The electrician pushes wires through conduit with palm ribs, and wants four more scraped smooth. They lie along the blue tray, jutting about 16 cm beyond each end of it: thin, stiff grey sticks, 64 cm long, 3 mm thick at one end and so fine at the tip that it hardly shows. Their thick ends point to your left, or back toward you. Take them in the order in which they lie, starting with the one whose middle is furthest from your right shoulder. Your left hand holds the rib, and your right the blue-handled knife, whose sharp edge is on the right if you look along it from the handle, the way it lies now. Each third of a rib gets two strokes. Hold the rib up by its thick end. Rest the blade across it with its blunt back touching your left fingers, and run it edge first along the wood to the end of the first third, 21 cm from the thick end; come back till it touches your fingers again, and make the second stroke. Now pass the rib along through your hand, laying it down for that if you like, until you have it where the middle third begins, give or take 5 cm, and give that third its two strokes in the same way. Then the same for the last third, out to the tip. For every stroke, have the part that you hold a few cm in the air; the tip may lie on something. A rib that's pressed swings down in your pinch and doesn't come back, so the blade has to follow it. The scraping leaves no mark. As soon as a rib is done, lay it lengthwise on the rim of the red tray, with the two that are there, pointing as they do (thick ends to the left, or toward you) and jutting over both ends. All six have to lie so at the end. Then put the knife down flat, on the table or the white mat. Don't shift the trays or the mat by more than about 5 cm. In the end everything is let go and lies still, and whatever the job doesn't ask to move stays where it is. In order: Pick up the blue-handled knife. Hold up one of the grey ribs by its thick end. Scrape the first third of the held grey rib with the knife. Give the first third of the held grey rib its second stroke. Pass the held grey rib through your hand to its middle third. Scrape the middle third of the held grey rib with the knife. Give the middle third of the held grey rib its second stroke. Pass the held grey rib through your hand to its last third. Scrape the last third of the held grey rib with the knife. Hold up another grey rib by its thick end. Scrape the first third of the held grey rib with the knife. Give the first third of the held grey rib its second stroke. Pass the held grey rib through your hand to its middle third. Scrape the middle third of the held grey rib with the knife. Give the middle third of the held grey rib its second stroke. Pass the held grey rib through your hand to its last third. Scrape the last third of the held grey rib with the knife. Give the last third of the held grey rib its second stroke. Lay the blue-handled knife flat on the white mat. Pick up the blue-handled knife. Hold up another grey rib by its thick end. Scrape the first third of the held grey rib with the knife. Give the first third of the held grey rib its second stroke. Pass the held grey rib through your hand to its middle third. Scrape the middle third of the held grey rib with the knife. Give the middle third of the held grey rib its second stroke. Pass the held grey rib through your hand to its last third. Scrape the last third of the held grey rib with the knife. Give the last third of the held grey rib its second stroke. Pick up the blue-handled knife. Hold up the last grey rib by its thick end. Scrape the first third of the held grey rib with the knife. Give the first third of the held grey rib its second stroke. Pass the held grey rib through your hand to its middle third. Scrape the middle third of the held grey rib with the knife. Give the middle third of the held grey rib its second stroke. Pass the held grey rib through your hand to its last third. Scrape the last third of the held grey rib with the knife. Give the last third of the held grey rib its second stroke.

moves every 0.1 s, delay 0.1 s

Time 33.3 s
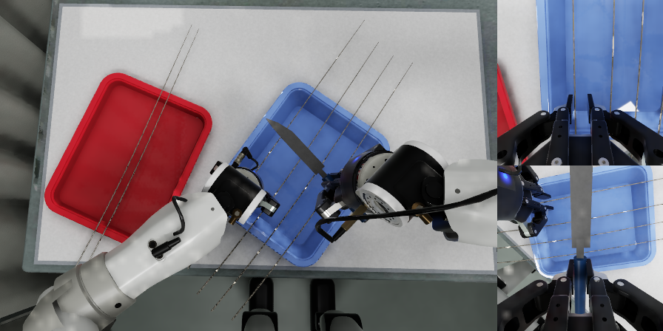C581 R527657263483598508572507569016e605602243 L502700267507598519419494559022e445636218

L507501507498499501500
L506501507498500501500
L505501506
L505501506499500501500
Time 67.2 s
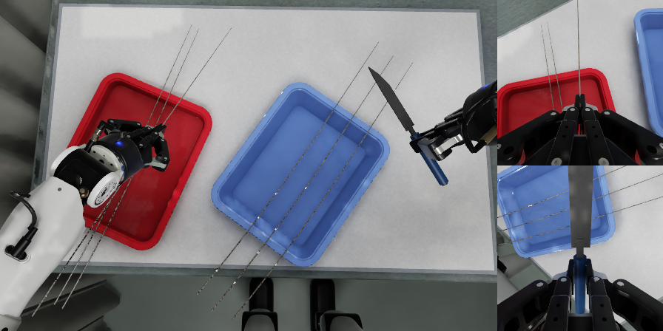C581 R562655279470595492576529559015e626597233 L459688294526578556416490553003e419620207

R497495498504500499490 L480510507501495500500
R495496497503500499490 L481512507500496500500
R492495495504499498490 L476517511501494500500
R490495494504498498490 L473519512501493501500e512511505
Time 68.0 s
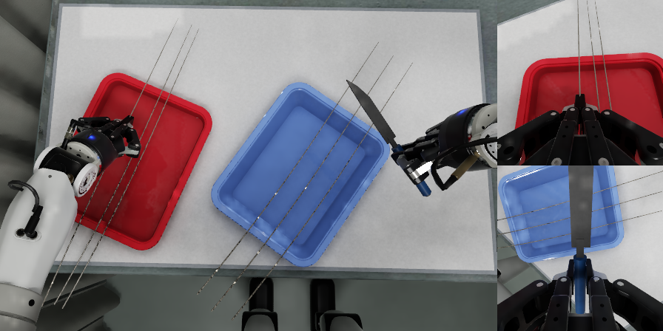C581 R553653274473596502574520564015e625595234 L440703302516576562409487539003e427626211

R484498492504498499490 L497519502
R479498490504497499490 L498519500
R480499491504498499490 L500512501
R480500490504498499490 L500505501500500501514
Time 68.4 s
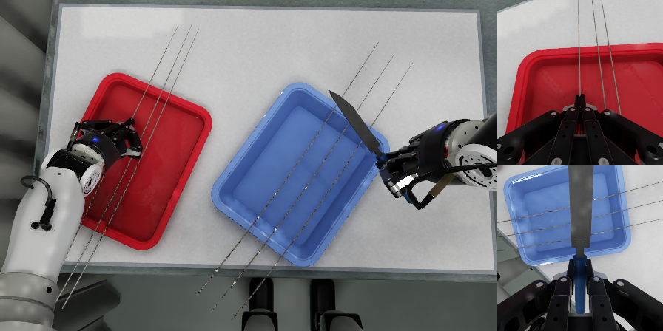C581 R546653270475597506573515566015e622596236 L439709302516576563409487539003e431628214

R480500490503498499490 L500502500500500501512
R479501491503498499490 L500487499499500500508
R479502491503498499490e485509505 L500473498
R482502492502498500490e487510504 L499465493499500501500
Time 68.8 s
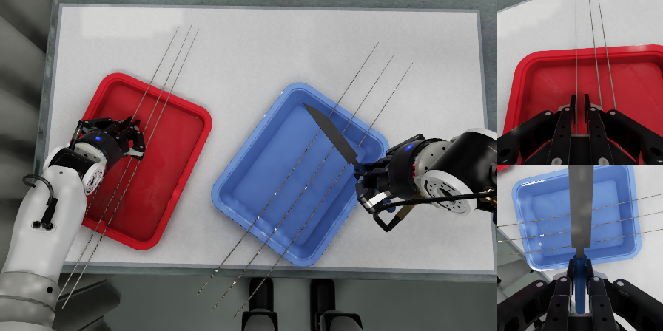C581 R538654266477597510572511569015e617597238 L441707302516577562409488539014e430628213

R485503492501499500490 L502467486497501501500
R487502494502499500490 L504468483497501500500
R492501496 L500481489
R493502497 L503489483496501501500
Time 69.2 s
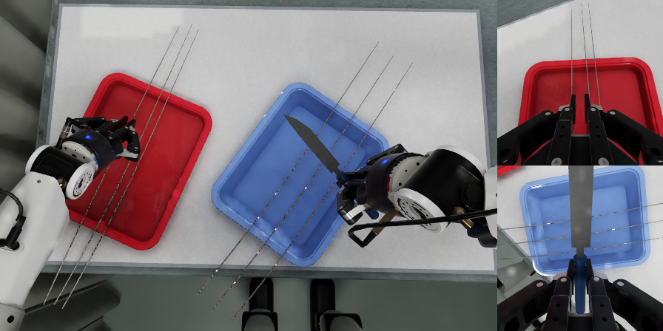C581 R532655263476597511570509571015e612600240 L443693298516579560409489540014e420622206

R491503497501500499490 L510490473493502502500
R489504495 L512486469494502502500
R493502497 L506491479496501501500
R495502498 L507495478495502501514
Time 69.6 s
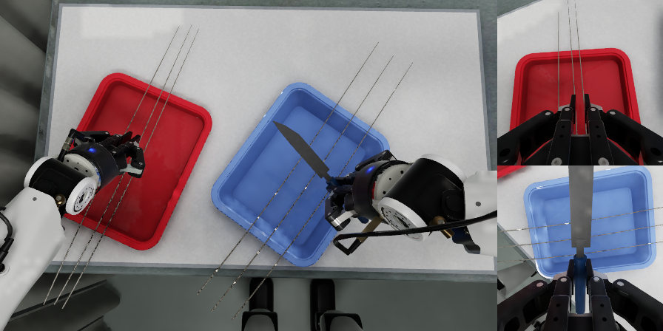C581 R528656261477597512570508571015e609601241 L447689288516583553410490543014e416619201

R494504498501500500490 L511496472494502502514e493497487
R493505498 L515496467493503502509e493497485
R496503499 L509498477495502501500
R498503500501500500490 L508499477495501502500
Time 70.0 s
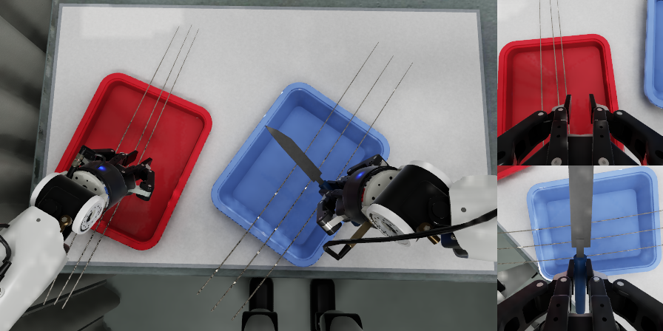C581 R526658260477597512570508571015e607602242 L452687277517587546412492547027e413617197

R498504500 L511499471494502503500
R498505499 L516500466493503502500
R499503500 L509501477495502501500
L510502477495502502500
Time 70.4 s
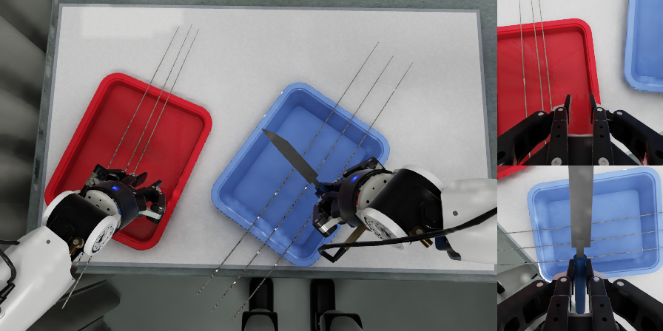C581 R525660259477597513570507571015e606603242 L458687266516591538413494550027e411616194

L513502471494502503500
L517502466493504503500
L509502477495503502500
L510503478496502503500
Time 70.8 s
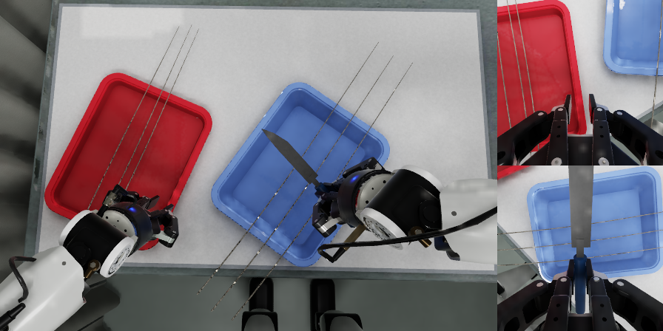C581 R525660259477596513570507571015e606604242 L462687256514594531415495553027e411616193

L513504471494502504500
L518505465493503503500
Re499505499 L512504478496502502500
Re499505498 L512505478496503502500
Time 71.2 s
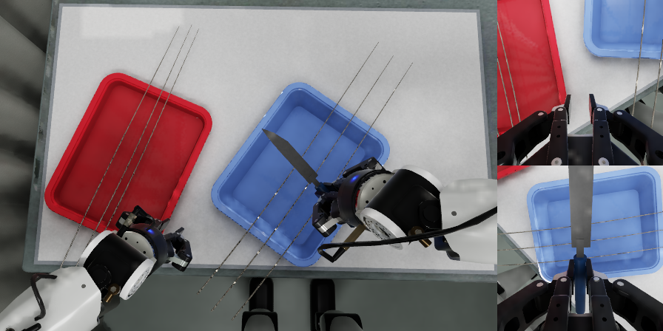C581 R525660260477596513570507571015e606604242 L467688245510597524417495555027e412617192

L515507472495503503500
L519508466494503504500
L513505477496502502500
L513508479496503502500
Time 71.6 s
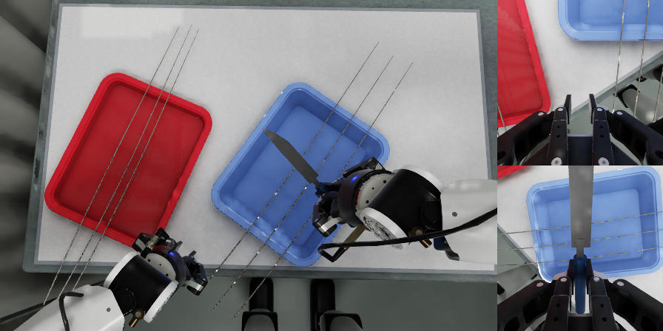C581 R525660259477597513570507571015e606605241 L473691233506598517419495559027e414621192

L512511477496503504500
L515511476495503503500
L512509480496502502500
L508506487
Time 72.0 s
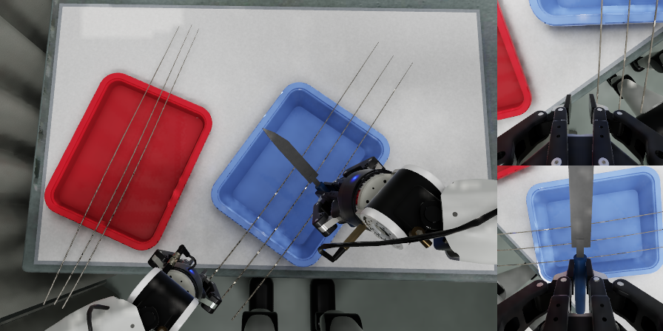C581 R525660260477596513570507571015e606605241 L477694226502599513422494562027e417625192

L505508490498501501500
L503509492
L503509493
L502508495
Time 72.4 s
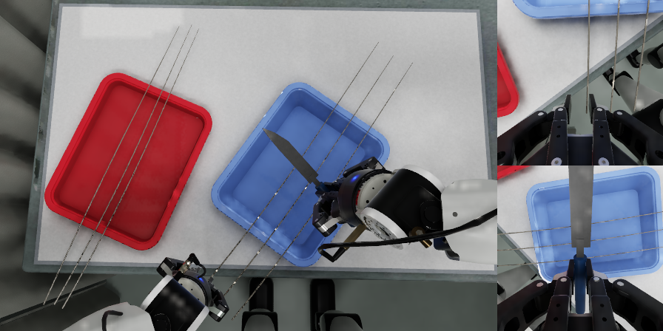C581 R525660260477596513570507571015e606605241 L479697222501599511422494563027e419628191

L502507496499500501500
L501507495
L502507495499501501500
L501507495e502500505
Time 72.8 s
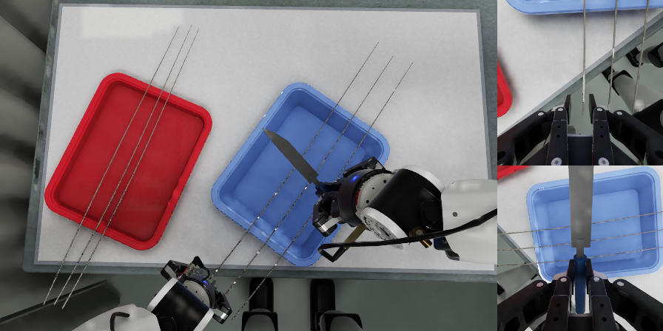C581 R525660260477596513570507571015e606605241 L480699220500599510423494563027e420629191

L501504497e501499506
hold
Re499505499 L498500501
Re499505499 L498500500
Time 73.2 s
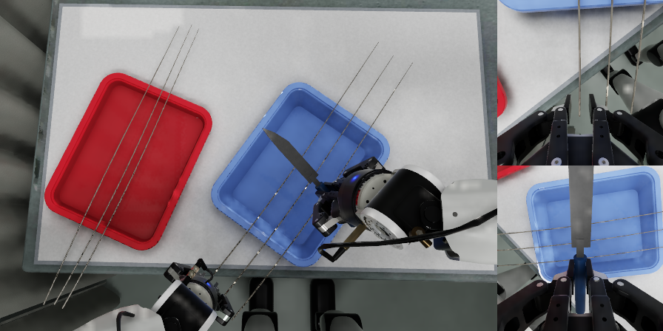C581 R525660260477596513570507571015e606605241 L481701219501599510423494564027e420629192

L498501500
hold
hold
hold
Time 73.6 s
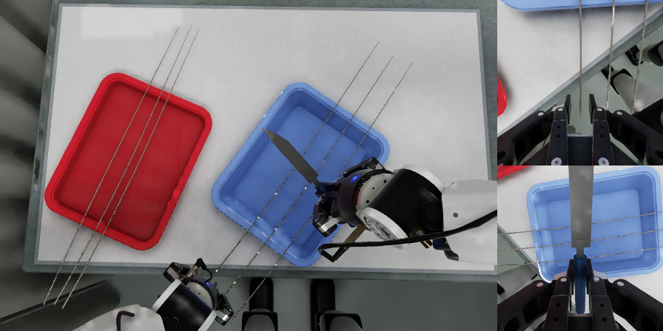C581 R525660259477596513570507571015e606606241 L480701220500600510423494563027e420629192

hold
R500500500499499498490 L500509500
R500500500498499497490 L500519500
R500499500497500497490 L501520498499500500495
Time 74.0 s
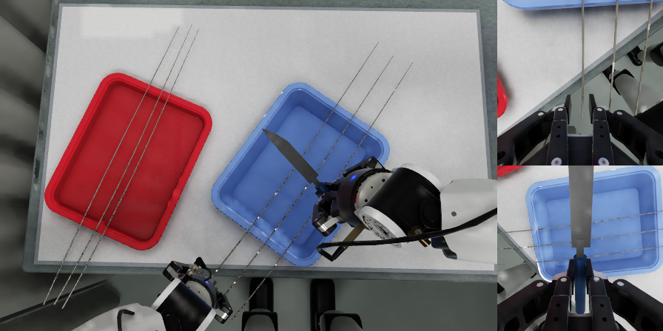C581 R525660260478597512570507571015e606606241 L480703220500599510423493563027e420629192

R501500499497500496490 L501516498499500500495
R500500500497499497490 L502508499500500500474
R500501500497499497490 L502502498500500500476
L503488502500500500488
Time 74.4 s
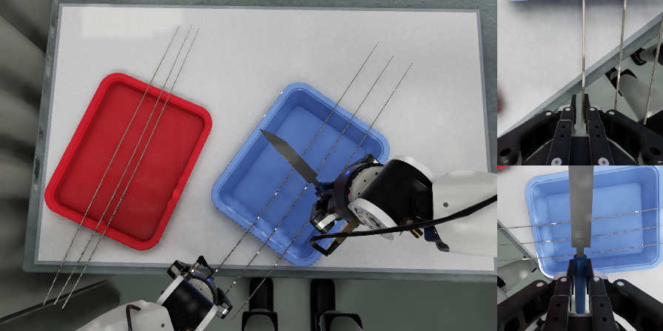C581 R525660260483598507570507571015e604604242 L479708220499600510423493563004e421631192

L503476506
L503471519
L503472526501501499500
L504473529
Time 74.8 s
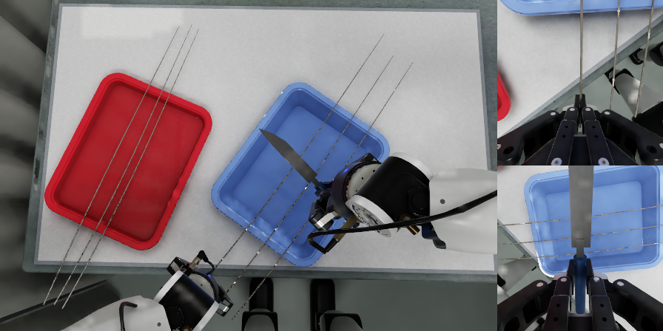C581 R525660260483598507570507572015e603604242 L481699224499600508423494564004e421629196

L505477531
L507480534502501500497
L507481535e506490530
Re500494502 L508482536502502500497e507487531
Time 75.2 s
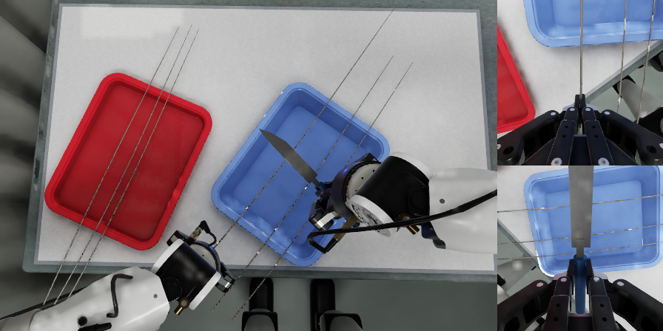C581 R525660259484598507570507572015e603604243 L482691234499600508424494564004e423627203

Re500494502 L508483538503503500497
L509484536503502500497
L510485536504502501497
L512486536504503501497e512486529
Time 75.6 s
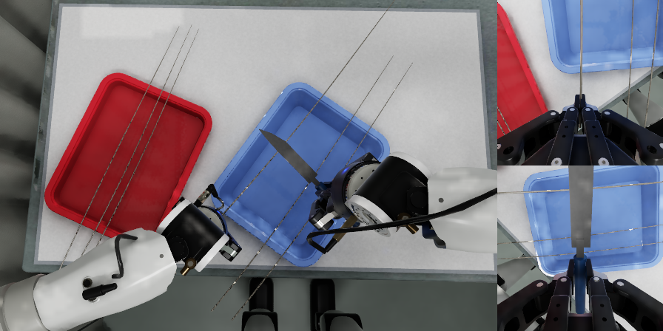C581 R525660259484598507569506572015e603603243 L485685250498599512426491567004e427623215

L513486535505503501497e512483530
L515485533511504501497
L520486527515506500497
L518492510516506496497
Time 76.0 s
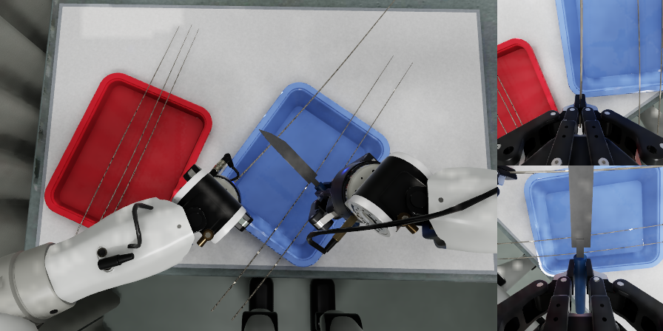C581 R525660259484598507569507572015e603603243 L490680262498597523429482569004e431619222

L513496497515505493497
R491507492 L504501491511504493497e485499486
R481515485 L501502494508503494497e486497487
R474520479 L499501497504501497497
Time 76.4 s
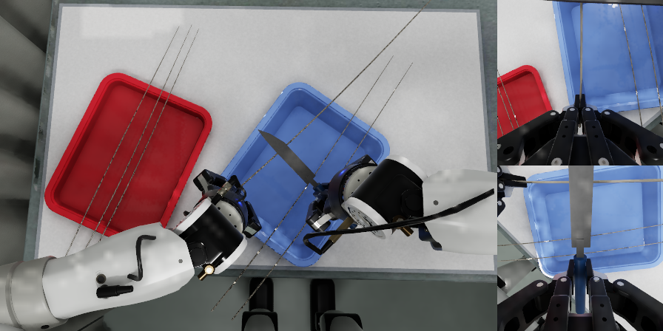C581 R523662258484598507570506571015e601604243 L495679264509591541432475569004e428620220

R476520481 L500501498
R480517483
R484514486
R489509491
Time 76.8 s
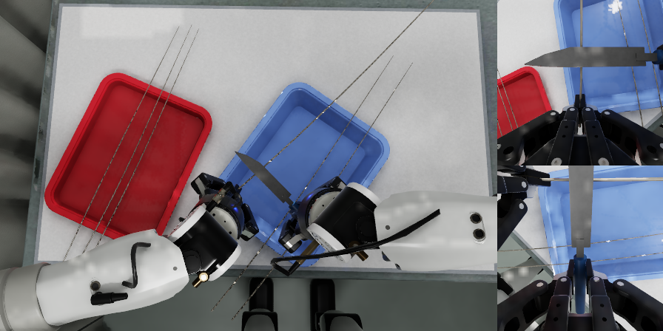C581 R514669252484598507570506571015e593609243 L494679263510590543432475569004e427620218

R491508493
R492508495e493513495
R492508494e493514494
R493507493
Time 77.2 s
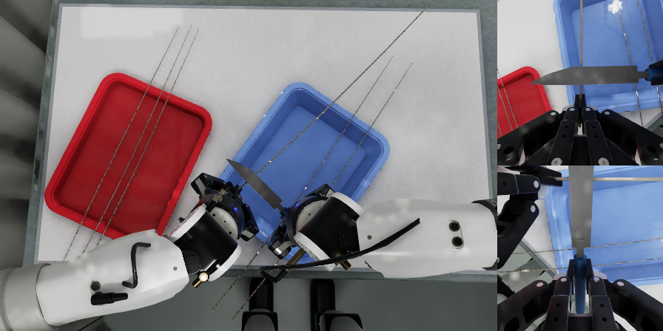C581 R511673249484598507570506571015e589613242 L495679263510590543432475569004e427620218

R494505495
R494505496
R494505496
R495505496
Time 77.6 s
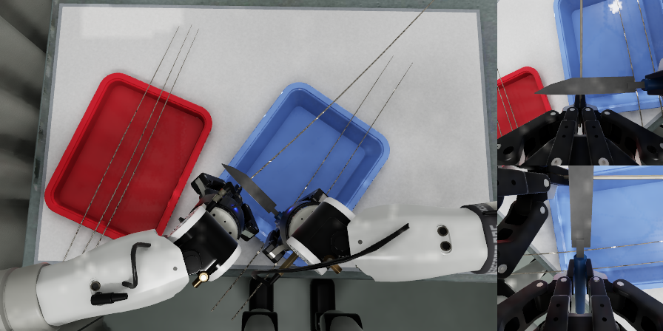C581 R509674248484598507570507571015e588615241 L495679263510590543432475569004e427620218

R497504497
R498502498e499507496
R499501499e499506497
R499501498
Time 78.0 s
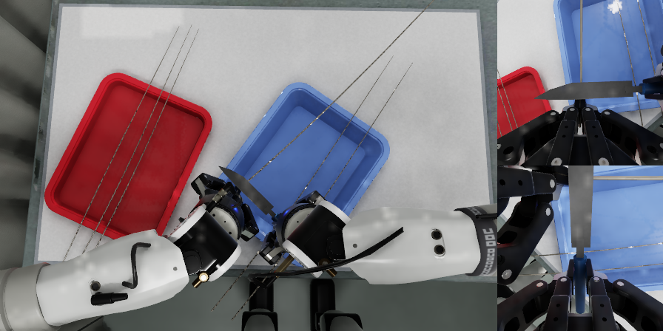C581 R508675247484598507569506572015e587617240 L495679263510590543432475569004e427620218

hold
hold
hold
L502499501500500500509
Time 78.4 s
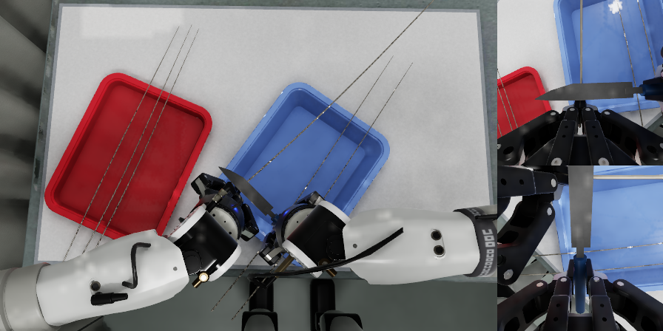C581 R508675247484598507569507572015e587617240 L495679263510590543432475569004e427620218

L503498503
L503498503
L502498502
hold
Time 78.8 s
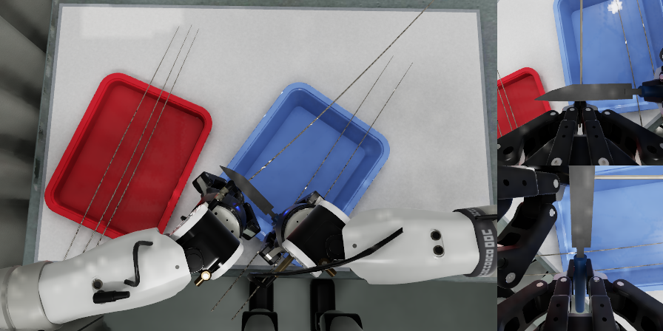C581 R508675247484598507570506571015e587617240 L495679263510590543432475569004e427620219

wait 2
R504499504
R509497508
R518496516
R524496524
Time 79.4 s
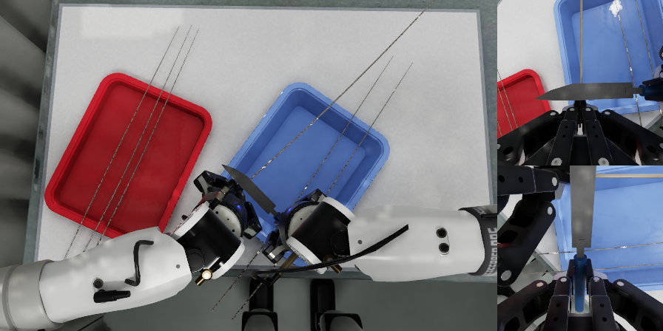C581 R510675248483598506569507572015e589617240 L496678264511590543432475569004e428620219

R528496529
R529496530
R522497523
R521498523
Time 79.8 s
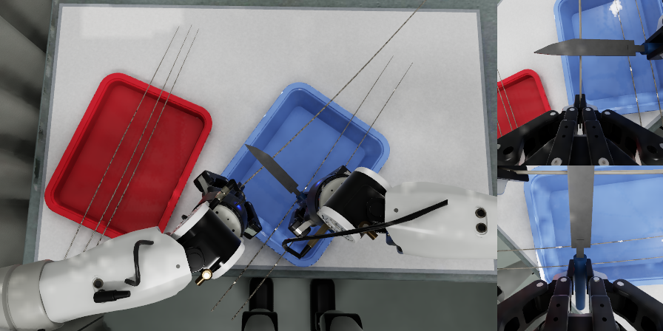C581 R521673258484598506569507572015e598614240 L496678264511590543432475569004e428620219

R524499526
R523499524
R523499524e514499496
R525499527e514499496
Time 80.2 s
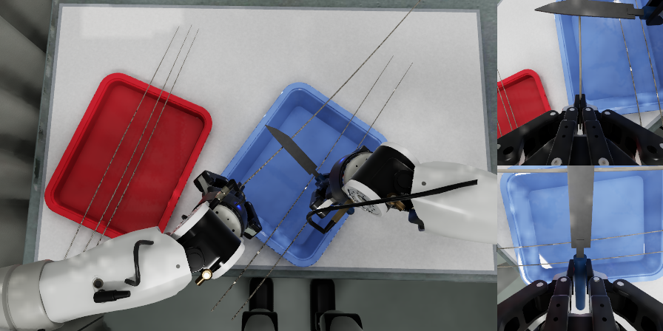C581 R528673266483598506568507573015e603612239 L496678264511590543432475569004e428620219

R523501523
R522501522500502501490
R524501525
R524500524
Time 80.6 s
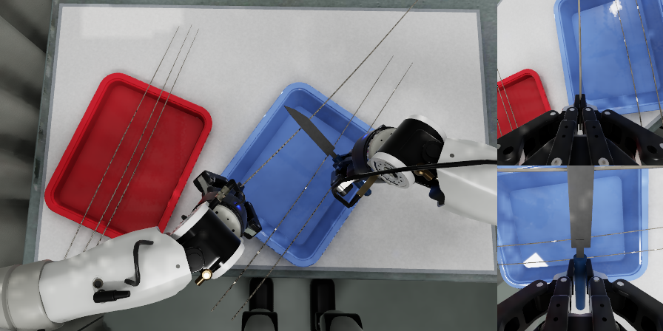C581 R536674274482598505568508572015e607611238 L496678264510590543432475569004e428620219

R518500519500501500490
R502494503
R490488489
R480491479
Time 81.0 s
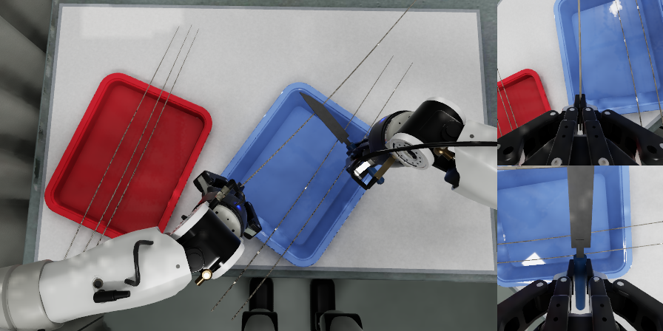C581 R540673277483598505569509572015e608610238 L496678264510590543432475569004e428620219

R476497478
R473502475
R483502484
R484503484
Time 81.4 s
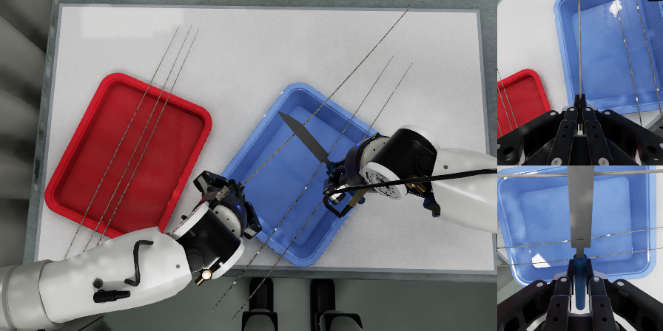C581 R530672268482598505569509572015e604613239 L496678264510590543432475569004e428620219

R480504481
R473506475
R482504484
R483505484
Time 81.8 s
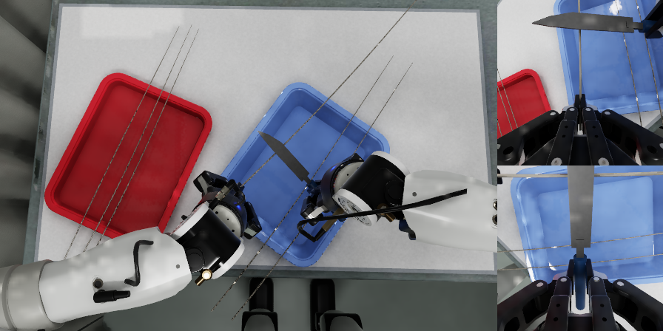C581 R523674261482598505569509572015e600615239 L496678264510590543432475569004e428620219

R481505484
R479505481
R484504485
R490503491
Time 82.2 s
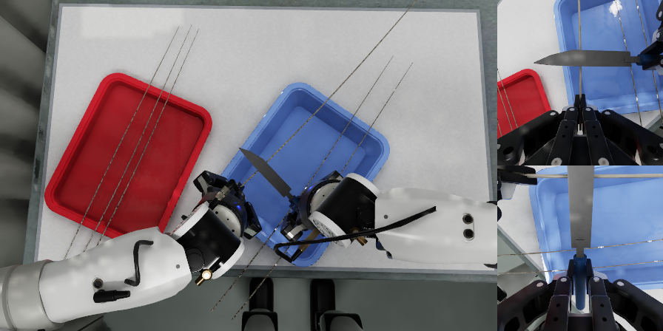C581 R515675254482598506569509572015e594618239 L496678264510590543432475569004e428620219

R492502493
R492502494
R493502493
R495502495
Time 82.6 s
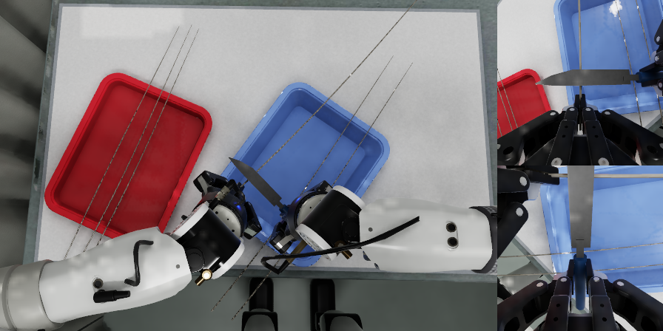C581 R511676250482598505569509572015e590619238 L496678264510590543432475569004e428620219

R495501496
R495501497
R496501497
R496502497
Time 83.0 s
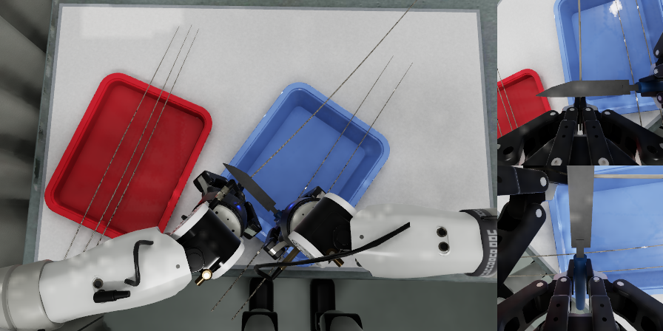C581 R509677249482598505569509572015e588620238 L496678264510590543432475569004e428620219

R497501498
hold
hold
hold
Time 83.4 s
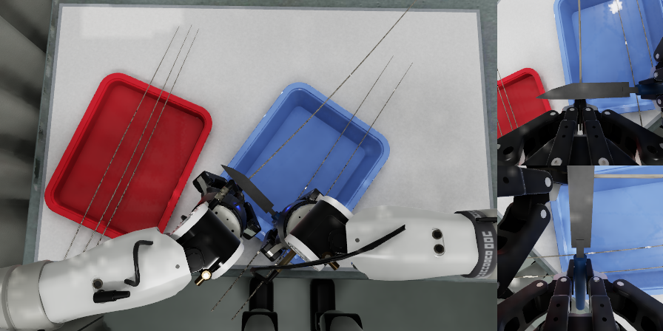C581 R508677248482598506569508572015e589620238 L495678264510590543432475569004e428620219

hold
R505501505498499502490
R509501509495498504490
R518502518494499505490
R523504525496500505490
R527507529496501504490
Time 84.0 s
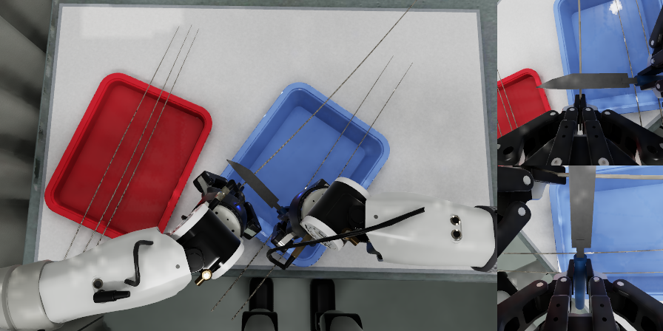C581 R513677253475597498565518574015e594620237 L496678264510590543432475569004e428620219

R528508529496501503490
R521505522498501502490
R520506522498501502490
R523508525497500502490
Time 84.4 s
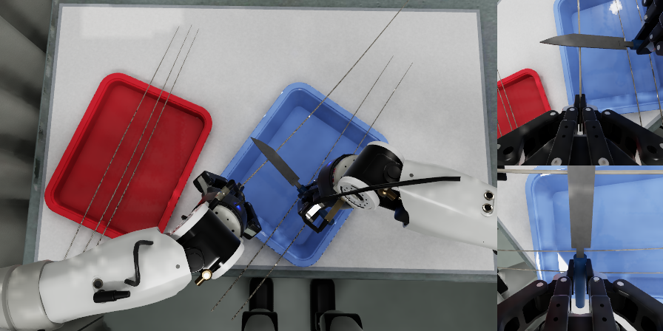C581 R521680261471595492562525574015e600619236 L496678264510590543432475569004e428620219

R522507524498501501490
R521507524499501502490
R523508527498501502490
R522508524498502501490
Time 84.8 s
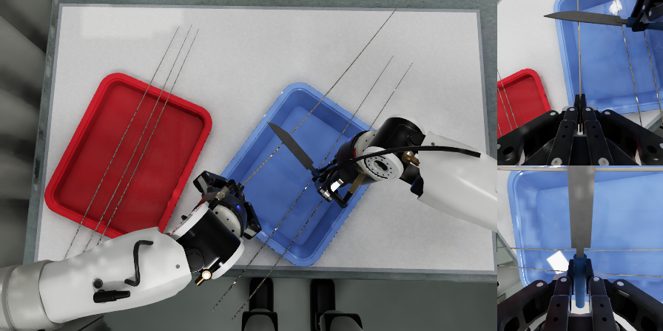C581 R530684270468594488561530573015e601619236 L496678264510590543432475569004e428620219

R519507523499501501490
R519509524499500502490
R518507523
R514505518499501501490
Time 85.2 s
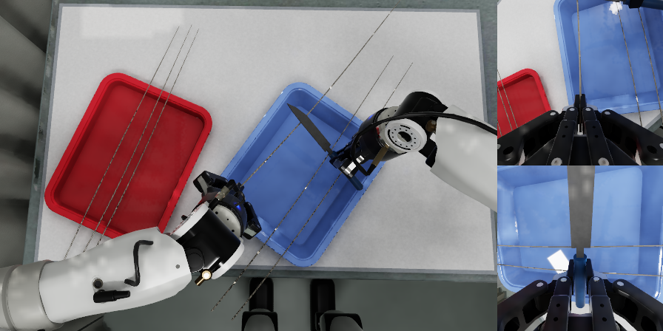C581 R538687279467593486561532573015e600618237 L496678264510590543432475569004e428620219

R506490510
R501475503
R500466498502501498490e517493499 L495504493501500498500
R501465495503501496490e518493499 L491507485502499496500
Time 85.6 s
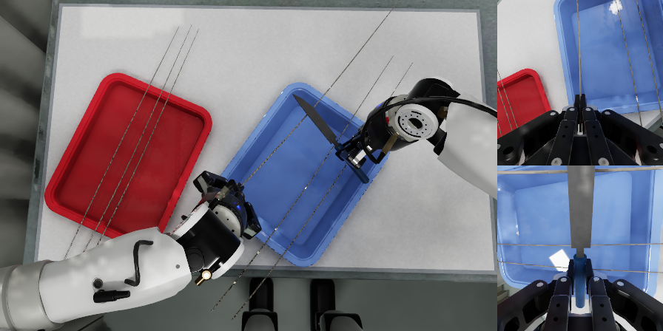C581 R539682280467593485560533573015e601616238 L496678264511589544432475569004e427620218

R498468493502501497490 L487510482501499496500
R498470489503502495490 L485513477501499494500
R496471485504502493490 L481516473502498493500
R496473483503501492490 L479519470501498493500
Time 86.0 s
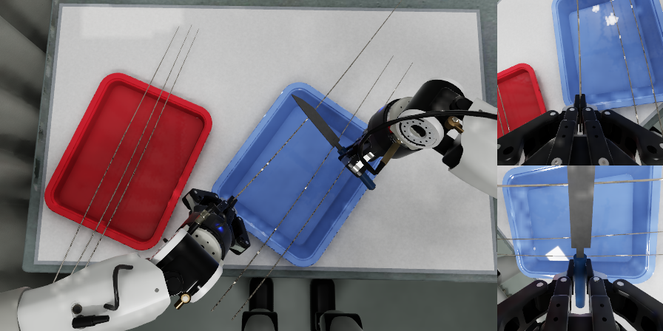C581 R537670275473596489564526572015e606613238 L492681257519586547429478567004e420619209

R495477482503502491490 L479520470501498494500
R494480480504502491490 L479521469501497494500
R492482478504501491490e495477511 L480522468500497494500
R492486481503501492490e492475512 L481525469500498495500
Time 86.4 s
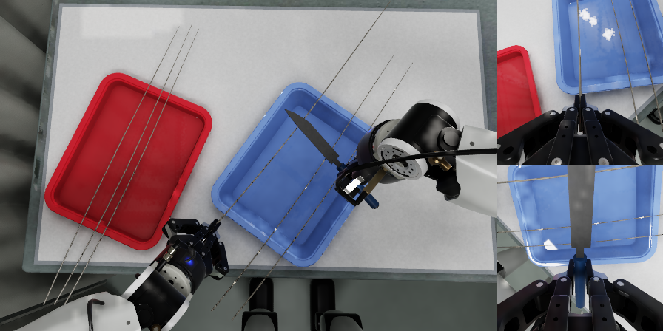C581 R533662264487599493569514571015e605607241 L485689246527581552424485564004e412617195

R495488486504502492490 L481527470500498496500
R496492488502502494490 L484523475499498497500
R497495495 L486524478498498498500
R500498501e499483505 L487527480498499498500
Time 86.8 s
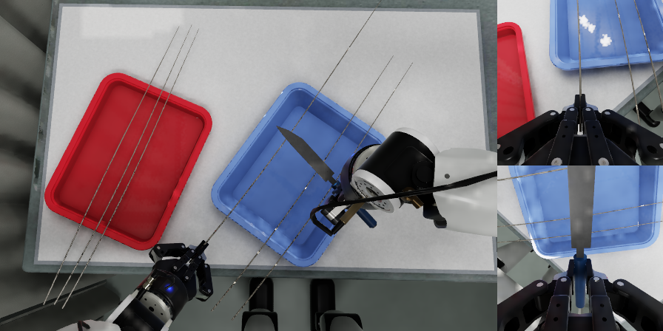C581 R531659259495600495571507570015e602601244 L479697238531578554422488561004e410615188

R501499502e501482505 L490527483497499500500
R503497505 L494524488497499501500
R502499503 L499517494
R502499502 L499513495498500500500
